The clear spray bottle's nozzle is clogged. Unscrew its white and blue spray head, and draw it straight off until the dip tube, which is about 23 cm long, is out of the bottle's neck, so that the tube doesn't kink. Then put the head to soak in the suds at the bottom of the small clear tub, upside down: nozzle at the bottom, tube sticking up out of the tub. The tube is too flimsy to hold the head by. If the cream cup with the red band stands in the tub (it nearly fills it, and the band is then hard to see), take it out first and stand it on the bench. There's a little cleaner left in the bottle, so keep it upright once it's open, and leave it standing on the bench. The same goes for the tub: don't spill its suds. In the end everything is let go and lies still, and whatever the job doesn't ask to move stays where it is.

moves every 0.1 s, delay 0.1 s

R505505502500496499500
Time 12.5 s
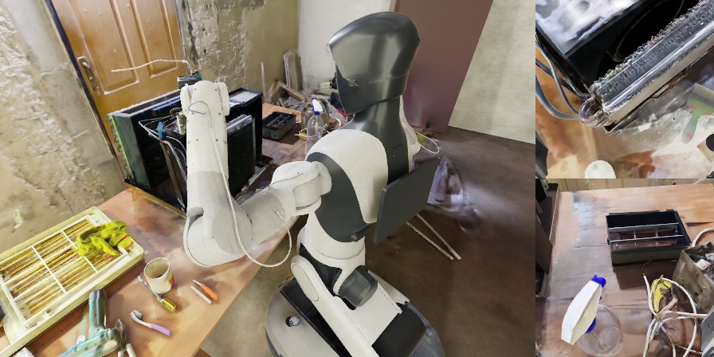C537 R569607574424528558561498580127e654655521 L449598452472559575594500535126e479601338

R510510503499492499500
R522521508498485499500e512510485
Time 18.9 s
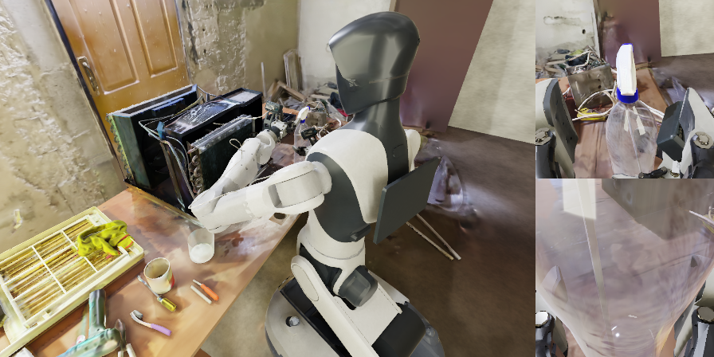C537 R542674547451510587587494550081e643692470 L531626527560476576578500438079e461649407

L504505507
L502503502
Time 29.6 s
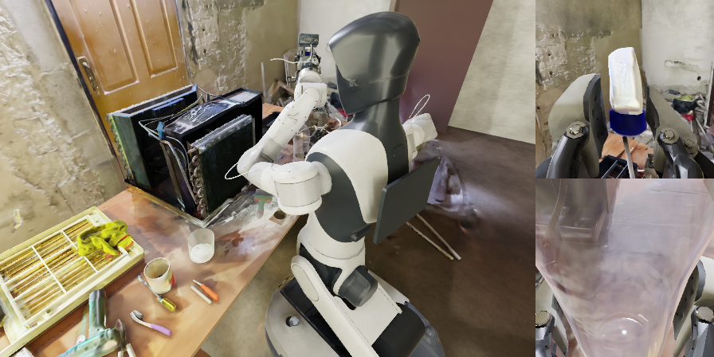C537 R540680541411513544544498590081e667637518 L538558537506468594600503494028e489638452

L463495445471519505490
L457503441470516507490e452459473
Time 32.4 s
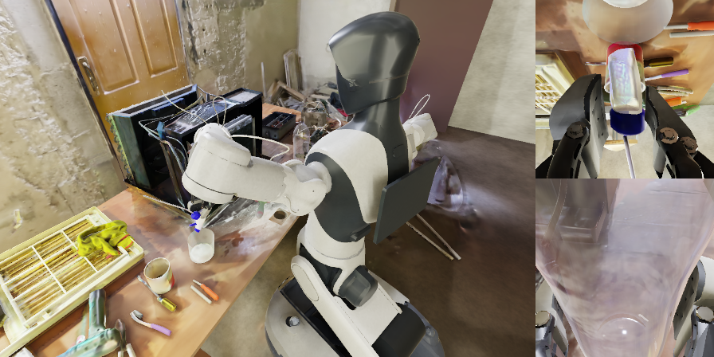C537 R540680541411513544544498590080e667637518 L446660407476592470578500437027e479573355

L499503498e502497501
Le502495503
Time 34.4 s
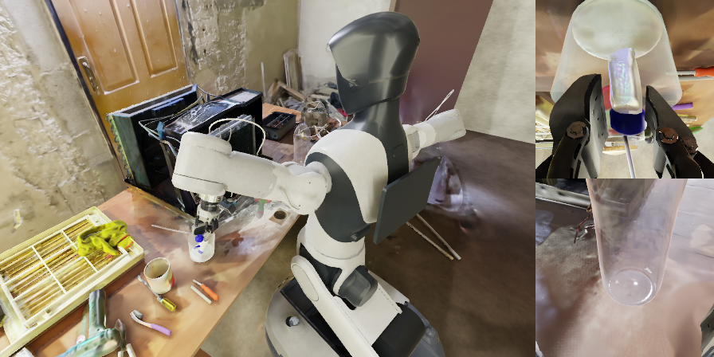C537 R561676533402512514514499599126e683623499 L447682405476592468577498437027e471576364

R515494503502496500500
R506495500
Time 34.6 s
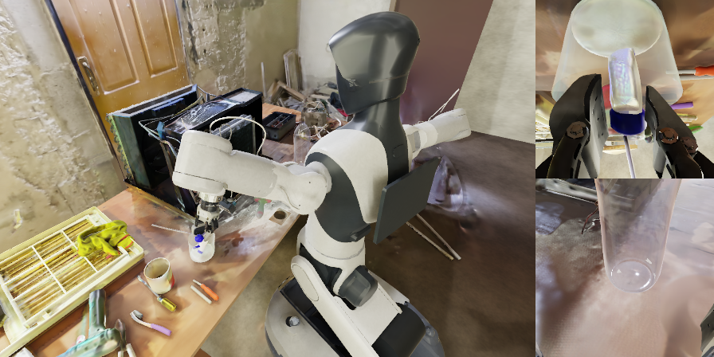C537 R565675533401513511511499599126e684621496 L447682405476592468577498437027e471575365

R502497501
R500498501
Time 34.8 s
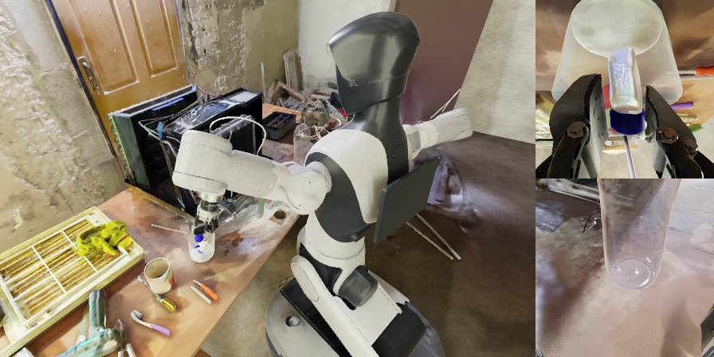C537 R565675534401513511511498599126e685621496 L447682405476592468577499437027e471575365

R500498501
R499498500
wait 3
L500500500500500500514
L500500500500500500511
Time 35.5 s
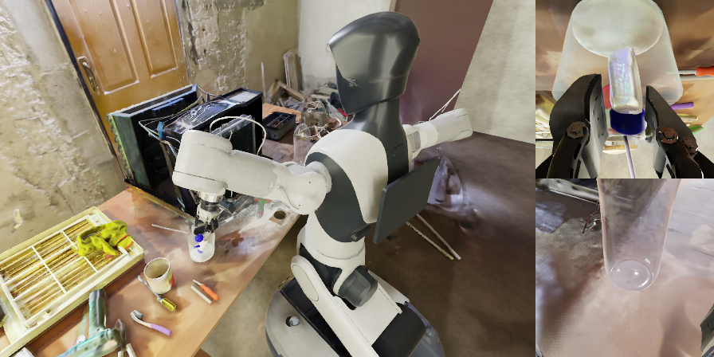C537 R565674534401512511510498599126e685621496 L447682405476592469577499437027e471575365

L500500500500500500508
hold
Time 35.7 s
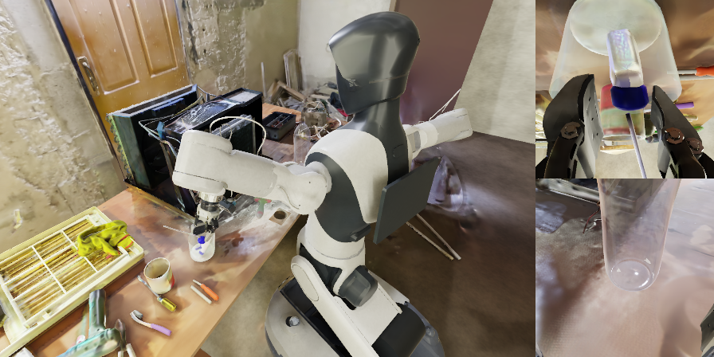C537 R565674534401512511510498599126e685621496 L447682405476592469577499437036e471575365

hold
hold
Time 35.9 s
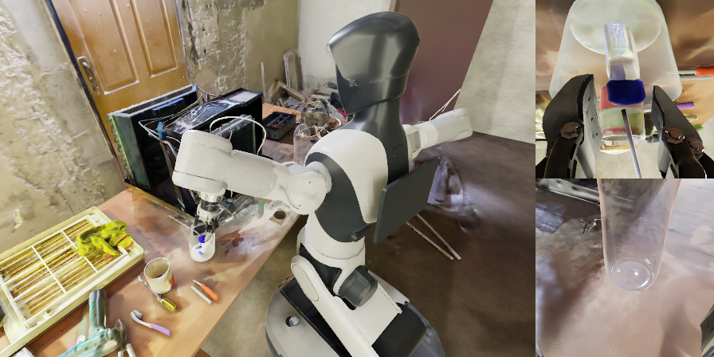C537 R565674534401512511510498599126e685621496 L447682405476592469577499437036e471575365

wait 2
L500497501
L500493501
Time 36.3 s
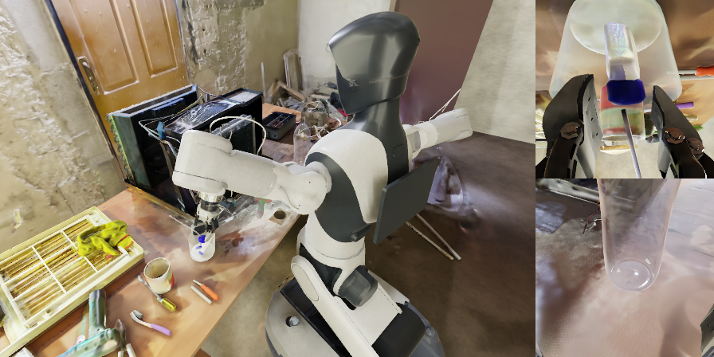C537 R565674534401512511510498599126e685621496 L447682405476592468578499437036e471575365

L502486503
L503480504
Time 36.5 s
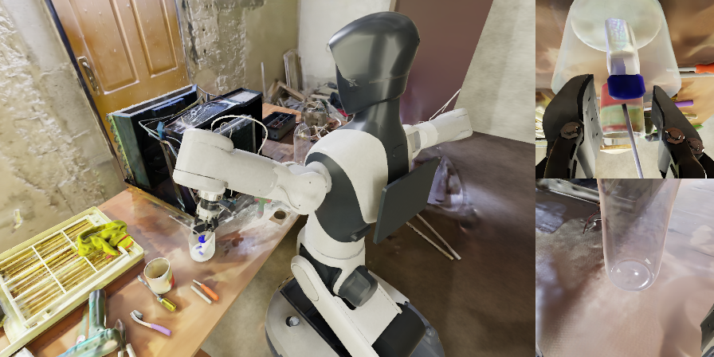C537 R565674534401512511510498599126e685621496 L447680406476592468578498437036e472573365

L506473509502501499500
L509468514503501498500
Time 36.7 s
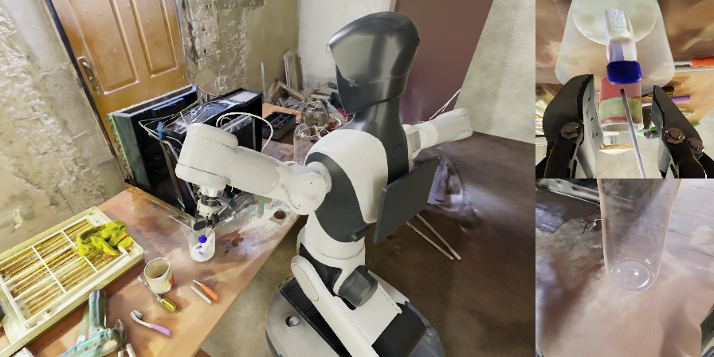C537 R565674534401512511510498599126e685621496 L449675407478592469578498437036e475570365

L514464521505500497500
L517462526506500496500
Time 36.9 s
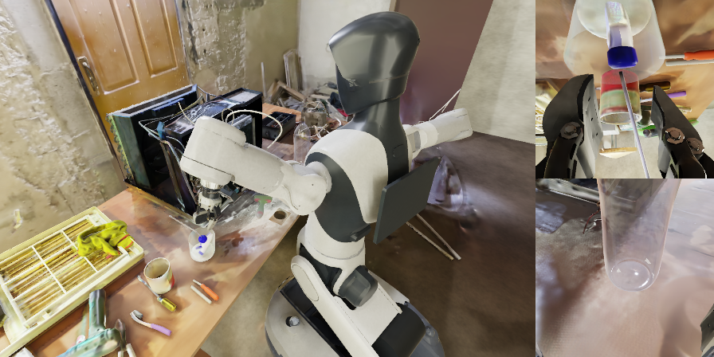C537 R565674534401512511510498599126e685621496 L452668411481594472578497437036e479567364

L516464526507501496500
L514468524507501497500
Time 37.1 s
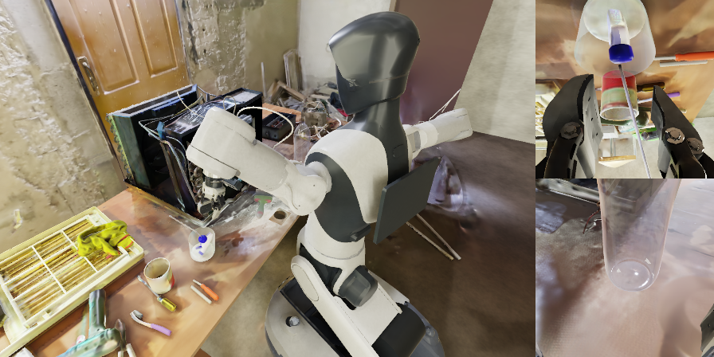C537 R565674534401512511510498599126e685621496 L456661416484596476578497437036e483563364

L510478517505500498500
L506485512503500499500
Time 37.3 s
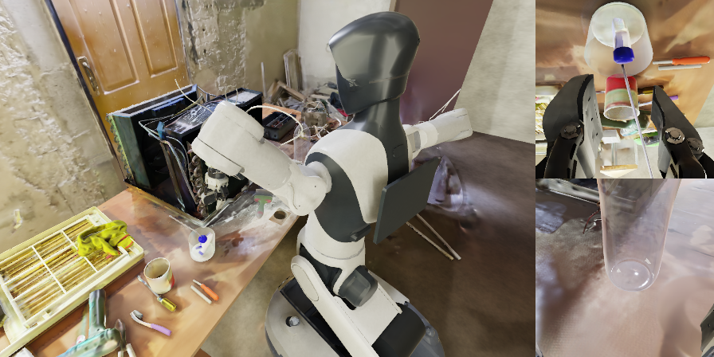C537 R565674534401512511510498599126e685621496 L458656420486597480578498437036e486561364

L503493506
L500497502
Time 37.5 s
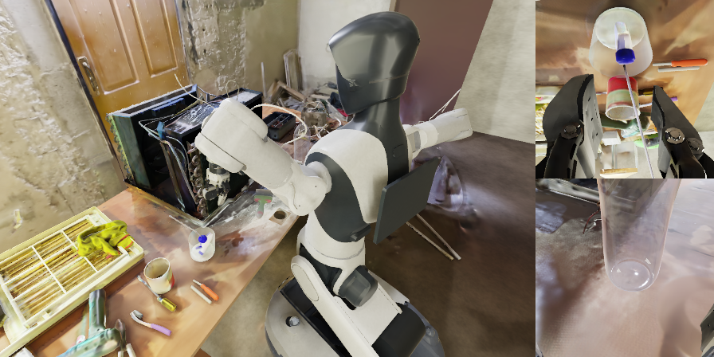C537 R565674534401512511510498599126e685621496 L459655421487597481578498437036e487560365

hold
hold
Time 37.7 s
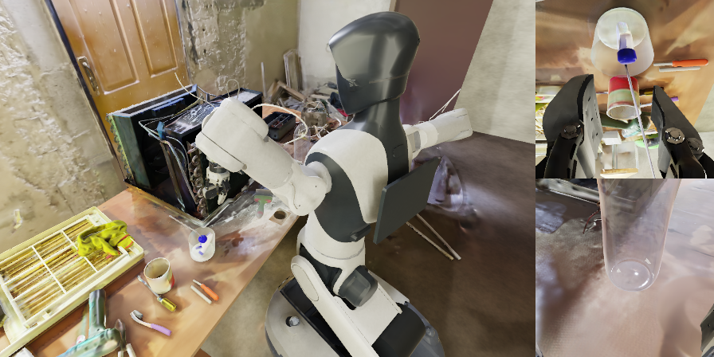C537 R565674534401512511510498599126e685621496 L459654421486597481578499437036e487560365

hold
hold
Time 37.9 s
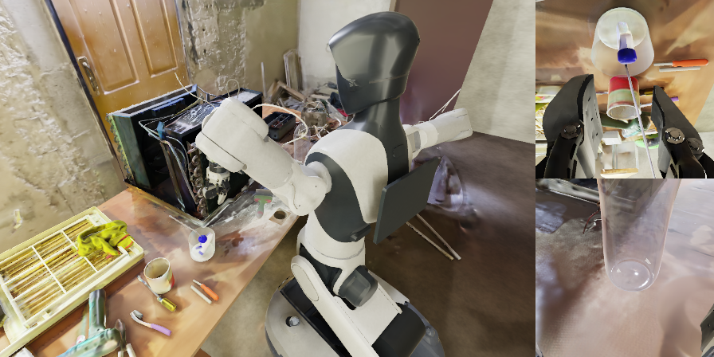C537 R565674534401512511510498599126e685621496 L459654421486597481577499437036e487560365

hold
hold
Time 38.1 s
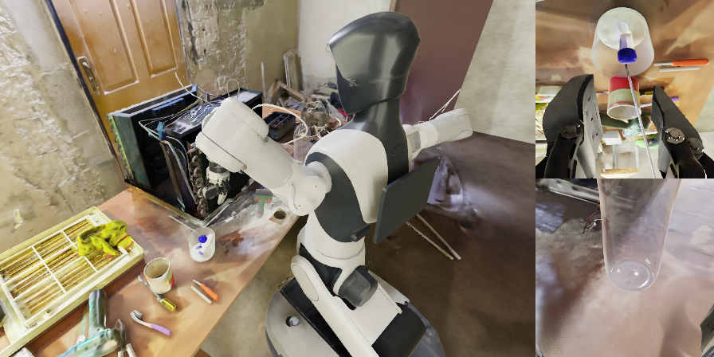C537 R565674534401512511510498599126e685621496 L459654421486597481577499437036e487560365

hold
hold
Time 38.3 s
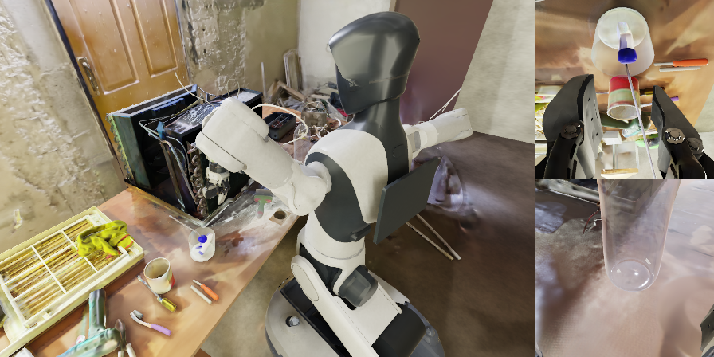C537 R565674534401512511510498599126e685621496 L459654421486597481577499437036e487560365

hold
hold
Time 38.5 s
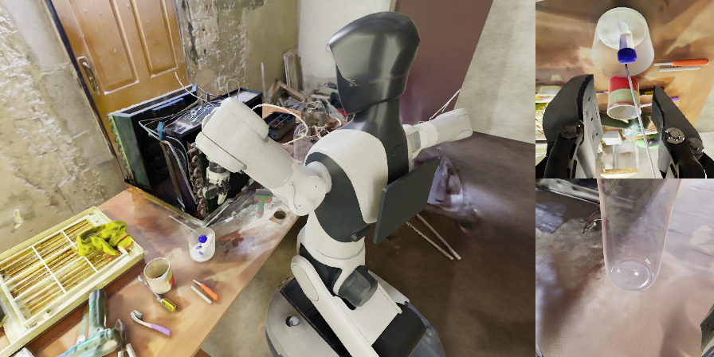C537 R565674534401512511510498599126e685621496 L459654421486597481577499437036e487560365

hold
hold
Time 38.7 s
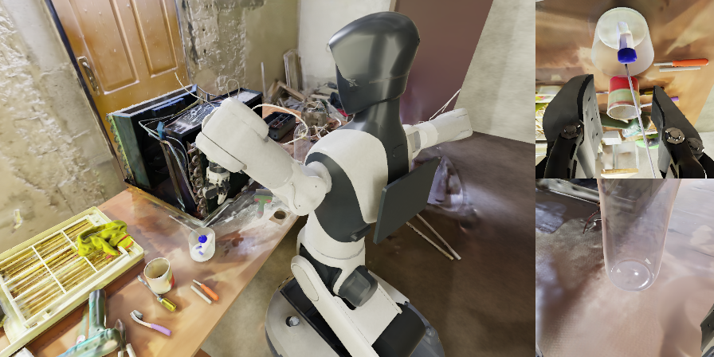C537 R565674534401512511510498599126e685621496 L459654421486597481577499437036e487560365

done
